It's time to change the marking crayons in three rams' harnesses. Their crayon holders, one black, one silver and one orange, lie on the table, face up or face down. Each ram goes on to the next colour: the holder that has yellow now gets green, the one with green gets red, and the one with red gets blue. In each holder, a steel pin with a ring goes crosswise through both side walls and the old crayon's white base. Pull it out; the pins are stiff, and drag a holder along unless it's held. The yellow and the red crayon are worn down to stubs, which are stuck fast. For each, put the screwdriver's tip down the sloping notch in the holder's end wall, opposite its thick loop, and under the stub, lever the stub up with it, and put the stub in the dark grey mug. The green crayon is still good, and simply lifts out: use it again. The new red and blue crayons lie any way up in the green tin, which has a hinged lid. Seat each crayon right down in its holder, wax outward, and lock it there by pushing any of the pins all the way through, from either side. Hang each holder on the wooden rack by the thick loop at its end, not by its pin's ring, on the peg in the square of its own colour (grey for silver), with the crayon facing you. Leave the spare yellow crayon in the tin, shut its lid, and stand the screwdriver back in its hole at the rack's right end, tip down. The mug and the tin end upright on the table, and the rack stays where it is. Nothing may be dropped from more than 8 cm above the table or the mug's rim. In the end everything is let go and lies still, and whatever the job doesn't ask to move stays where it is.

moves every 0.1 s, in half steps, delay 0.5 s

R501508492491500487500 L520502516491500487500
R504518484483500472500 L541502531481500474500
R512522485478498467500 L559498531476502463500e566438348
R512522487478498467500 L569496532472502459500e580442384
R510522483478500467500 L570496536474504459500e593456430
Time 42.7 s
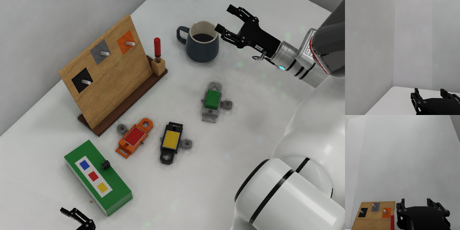C560 R527715444414473544545504589062e619687407 L437740327411499546546499589062e520693284

R510522483478500467500 L563502531480502462500
R510520483477500469500 L557508529482498464500
R510520483477502469500 L560506537486498462500
R508520481477502469500 L562500543486498460500
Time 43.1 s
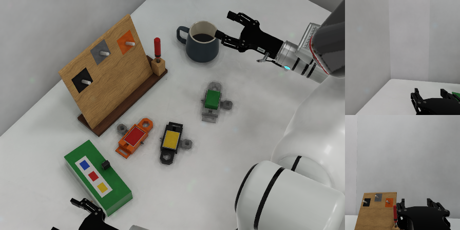C560 R527719440411498546546506589062e635682410 L446741335413522544546504589062e529687269

R505518476473502471500 L567504548483500456500e418514493
R503516476471504473500 L567508548481504456500e407526518
R505522476471504469500 L557502545482504464500
R507524475476502467500 L553498544482504468500
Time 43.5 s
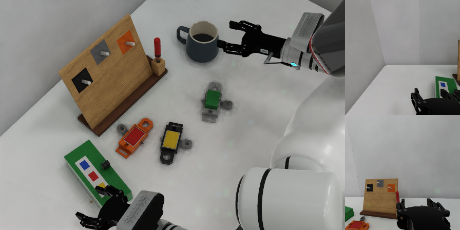C560 R529724437415527545548505588062e645677408 L456741341422548539549509587062e542684265

R508520479480502467500 L557498549482504466500
R506518479480502467500 L559496551484504466500e422530606
R504516480480502467500 L562496555486506466500e415516609
R502516478479502469500 L553494550482508468500
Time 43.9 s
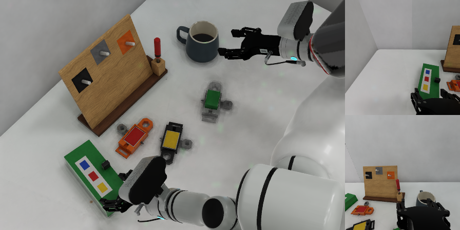C560 R530728433425552540551509586062e644676410 L469742349439574530552508585062e532688270

R503516476481502470500 L559496551482508466500
R505516476482500468500 L564496554484510466500e452484605
R502516478482500468500 L563496549484508466500e447474591
R501508488488502481500 L531494530490506483500
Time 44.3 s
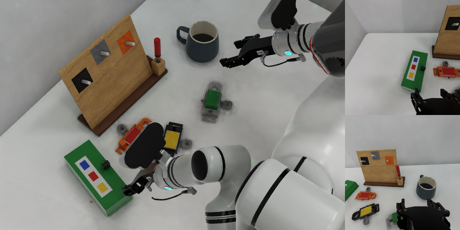C560 R532733429441575531555508583062e630676425 L480743356460590519555506583062e520694289

R502508486490502485500 L527496525492506485500
R506512487490502481500 L532500522490504481500e469476541
R501508488490500481500 L533498526492506481500e462472536
R501506490493500487500 L516496516493504489500
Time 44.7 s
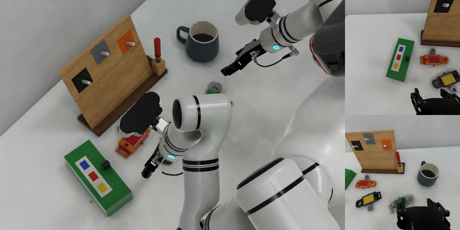C560 R534736425461590520558506581062e613676431 L492743365485599507559503581062e510692309

R501508488490502483500 L505496509
R504510484486502478500
R500508486488500481500 Le469486492
R501506490493500489500 Le463482490
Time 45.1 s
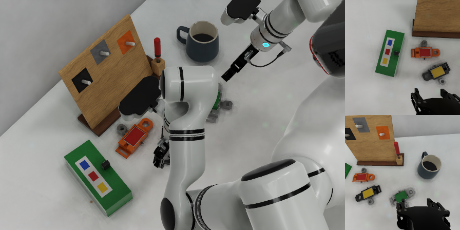C560 R534738423471595515559505580062e604675433 L497743369497600502561501579062e505689318

R501504492495502491500 L490498499
R505506491494502485500 L500502498
R501506490492500483500 L504502498
R501508488492500485500 L502502498e461478490
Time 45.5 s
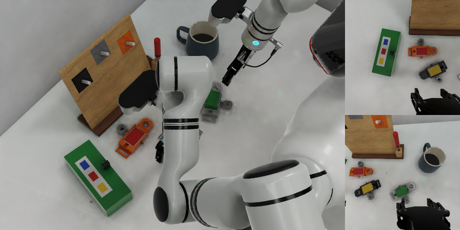C560 R535740420486599507561503579062e595673433 L500742371500600500562500579062e502686320

R501506492493502489500 Le455474489
R501502494 L492498497
hold
L504502498
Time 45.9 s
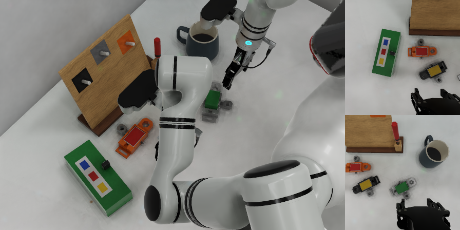C560 R536742419496600503561500579062e589671433 L499742370500600500562500578062e498684320

hold
hold
hold
hold
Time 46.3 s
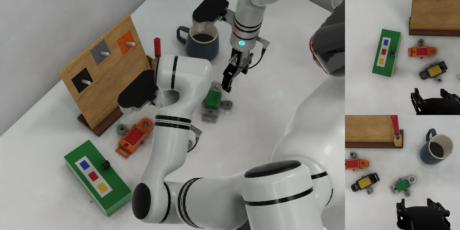C560 R536742418500600500562500578062e586670432 L498742371499600500562500578062e494682319

hold
hold
L498506500508512497485
L498514502519526496485
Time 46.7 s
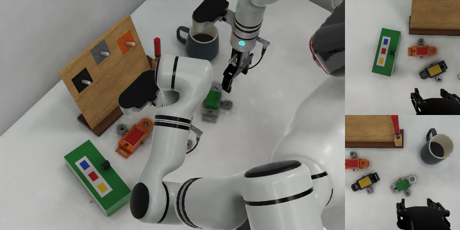C560 R536742417500600500562500578062e586670432 L499742370500600500562500578062e494682319

L492518497520528498491
L492520497520526498500e486500428
L492520497520526498500e488498426
L491518495520526500500
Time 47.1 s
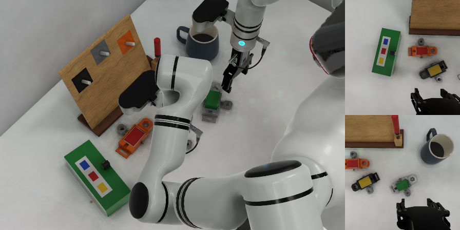C560 R536742417500600500562500578062e586670432 L499742371500600501564499577059e493682317

L493518495520526502500
L494518495522526502500
L492518497522526504500
L493518495522524504500
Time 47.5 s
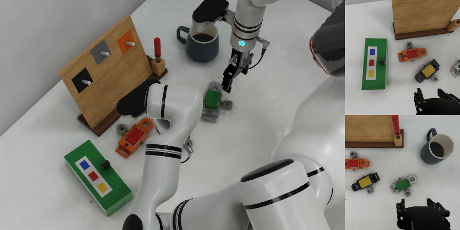C560 R536742417500600500562500578062e586670432 L498746372504598518581486557048e491683303

L493520495522524504500
L493520495521524506500
L494518497521522506500
L494518497521522508500
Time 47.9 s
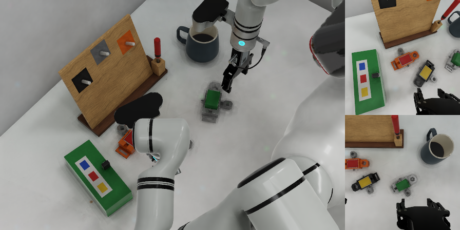C560 R536742417500600500562500578062e586670432 L497749372507594533591481535048e492682289

L493520495523522509500
L492518497523522509500
L492518497521518508500
L494514499517514508500
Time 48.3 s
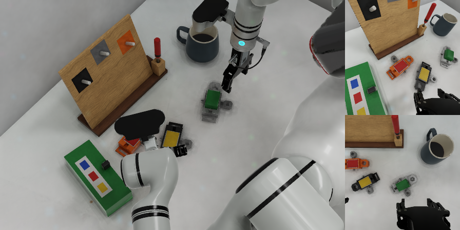C560 R536742417500600500562500578062e586670432 L496753373511588547597481513048e495681279

L496512498513510506500
L496510500515512508500
L498512500515512508500
L498510502515510506500
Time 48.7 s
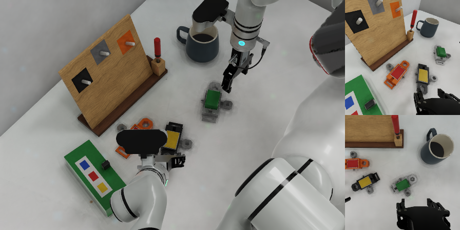C560 R536742417500600500562500578062e586670432 L495756373514579559599489491048e496679273

L502504502510504501500
L504502500
hold
hold
